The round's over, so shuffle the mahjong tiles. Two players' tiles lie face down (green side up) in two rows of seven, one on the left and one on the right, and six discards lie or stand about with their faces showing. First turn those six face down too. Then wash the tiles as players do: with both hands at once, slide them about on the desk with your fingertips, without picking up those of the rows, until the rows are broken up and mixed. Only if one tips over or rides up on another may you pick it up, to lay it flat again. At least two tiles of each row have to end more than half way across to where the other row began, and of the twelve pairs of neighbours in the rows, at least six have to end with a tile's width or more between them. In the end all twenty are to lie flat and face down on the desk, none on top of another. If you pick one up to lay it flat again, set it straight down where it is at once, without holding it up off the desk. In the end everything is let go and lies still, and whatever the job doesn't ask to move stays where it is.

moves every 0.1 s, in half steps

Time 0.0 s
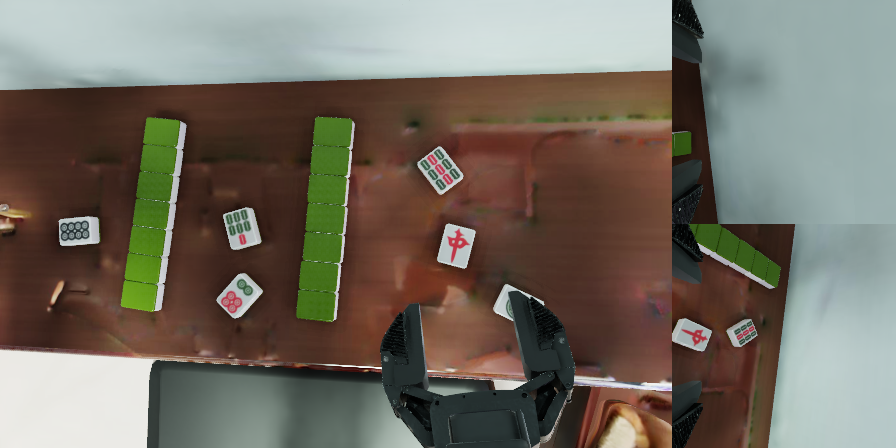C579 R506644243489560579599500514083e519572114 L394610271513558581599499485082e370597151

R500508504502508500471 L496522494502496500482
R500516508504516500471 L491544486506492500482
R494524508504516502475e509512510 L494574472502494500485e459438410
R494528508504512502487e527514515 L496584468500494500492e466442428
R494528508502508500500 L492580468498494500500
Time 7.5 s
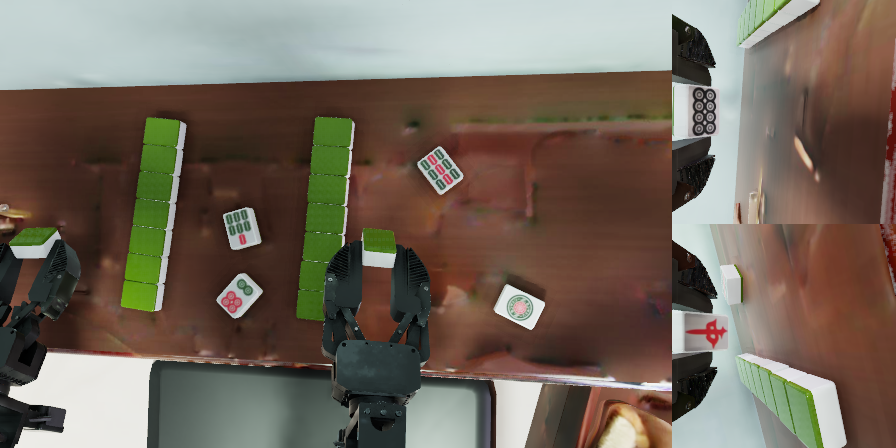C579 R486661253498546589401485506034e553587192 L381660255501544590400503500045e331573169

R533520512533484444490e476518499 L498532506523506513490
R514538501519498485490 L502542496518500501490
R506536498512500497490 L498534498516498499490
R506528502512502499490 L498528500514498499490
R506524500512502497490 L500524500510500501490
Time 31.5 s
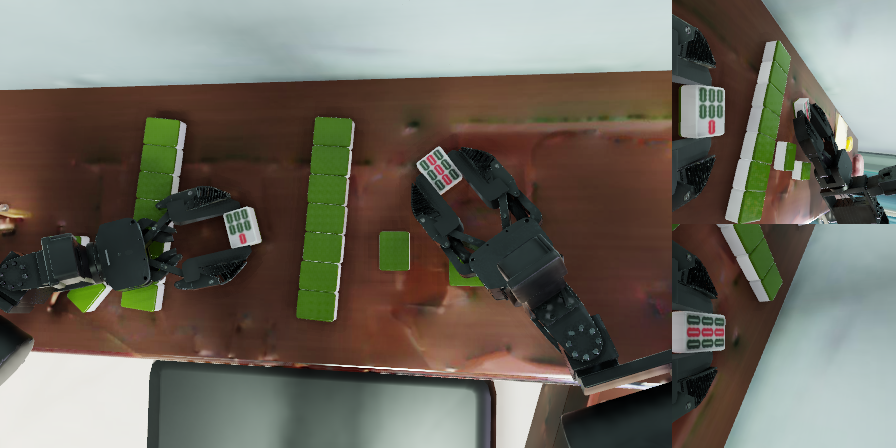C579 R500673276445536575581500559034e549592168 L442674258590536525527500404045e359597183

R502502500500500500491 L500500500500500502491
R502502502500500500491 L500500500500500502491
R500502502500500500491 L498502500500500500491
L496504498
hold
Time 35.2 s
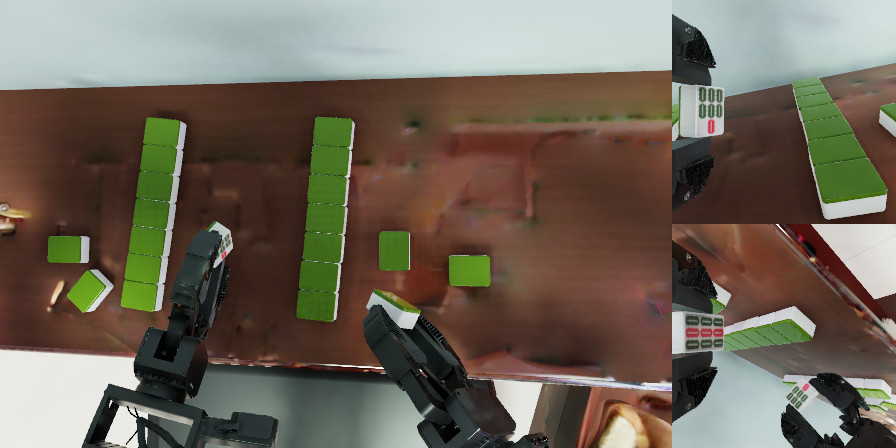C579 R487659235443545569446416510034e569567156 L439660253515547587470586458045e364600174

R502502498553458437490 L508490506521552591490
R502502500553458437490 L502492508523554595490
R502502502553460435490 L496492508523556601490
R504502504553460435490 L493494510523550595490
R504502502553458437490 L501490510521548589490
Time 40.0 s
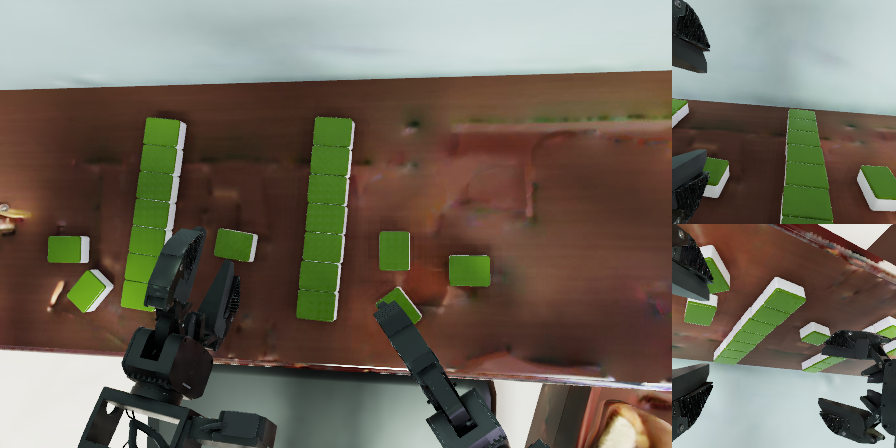C579 R487656234444546569493415552057e571563157 L441655255518544588515587453069e365599164

R498494504451542565500 L490502497481452413500
R504496506451542563500 L486504499481452417500
R504500502449542563500 L486504499481452417500
R507502520466516530460 L490506507482486455460
R508504532484488499460 L495508512482522493460
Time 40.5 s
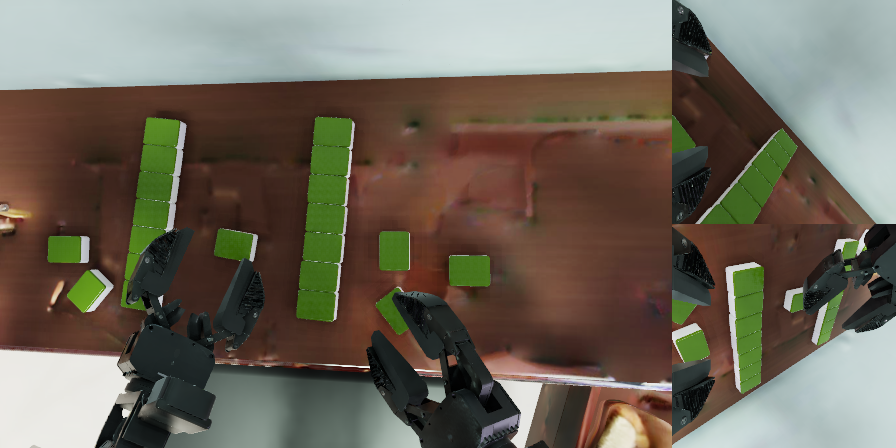C579 R487656235441549564541450576040e572563158 L441656254524549584570551451054e366595150

R511496553493480488466e510494532 L501500526486534507460
R509496558493480488484e506502528 L508494534490534507470
R509496562493482490494 L510498534490536507483
R511498561493482488500 L508500532488536507491
R513502561495482486500 L508500534488534509500
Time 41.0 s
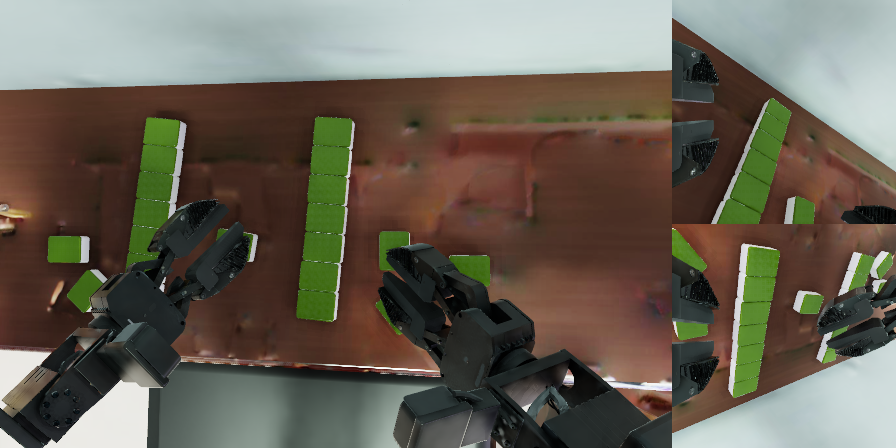C579 R488656248436560547520454586016e573564166 L444656261546560565546547425017e354594166

R513502561495482488500 L510500534490534509500
R511504559491484490500 L510506532490534509500
R509504562489486491500 L508508532488530507500
R509506562480496495500 L508510532480520501500
R509508560472506500500 L508512532472512498500
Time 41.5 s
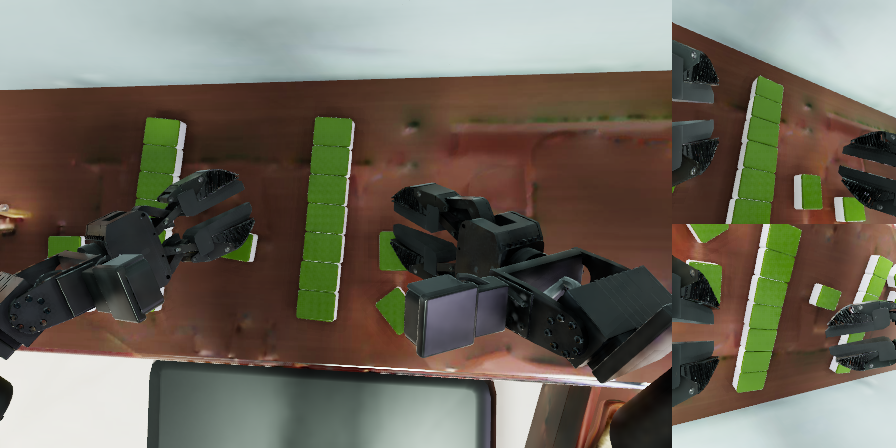C579 R490658261436571530507466594016e569571175 L446659267558571541523534409016e351593183

R509510560472510498500 L508512532470506498500
R509512556474510497500 L508512530474504499500
R504508538486506499500 L505508520484502499500
R504512528488506497500 L505510512488502501500
R503518522484506497500 L504516506484502501500
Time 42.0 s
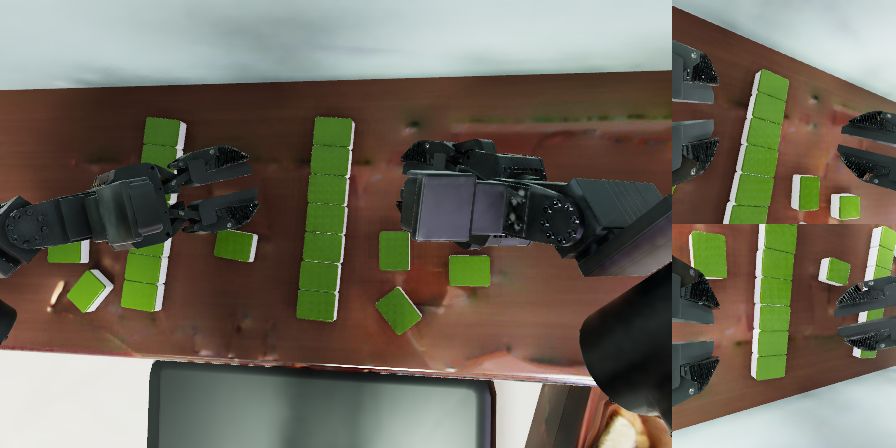C579 R492661270439577520512484598016e564578184 L447662271559577525519516403016e356594194

R501512524488506499500 L504514508486502501500
R503512520490504497500 L504510506488502503500
R501510514492504498500 L504508502492502502500
R501510510492504498500 L504506502492500500500
R500514504488506497500 L502510498488500503500
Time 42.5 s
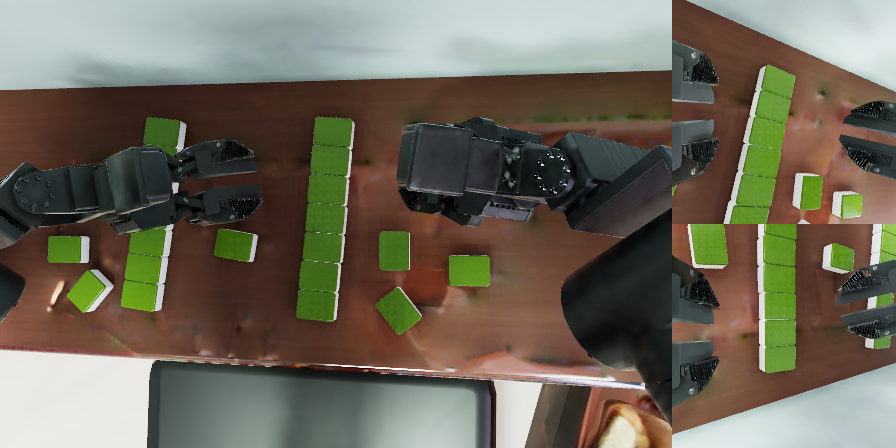C579 R493664273442580515515493599016e560581189 L447665272558580516518507402016e359594199

R498514506488506497500 L504510500486502505500
R498512506488506497500 L504508500486502503500
R500510506492504496500 L504506502490502503500
R498504504 L502504500
hold
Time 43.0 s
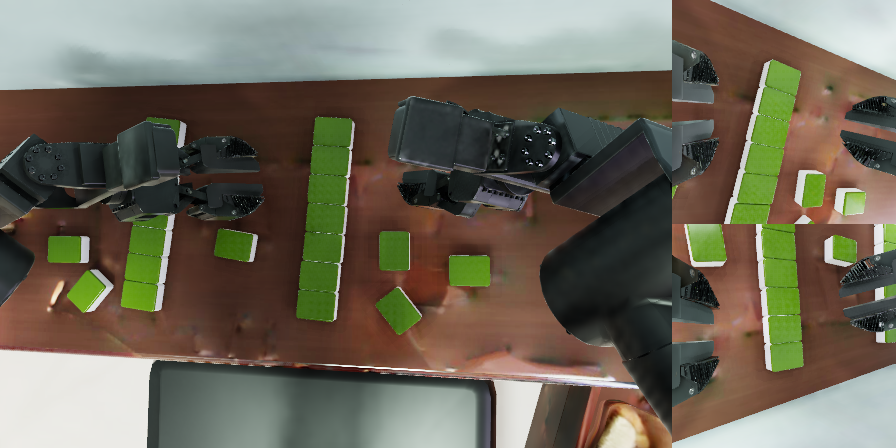C579 R493666274444582511518499598016e558582193 L448666272556582509516500401016e362593204

hold
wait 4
R500524500 L502522500
R500546500 L500544500
R500544498 L500544498
R502530500 L498532498
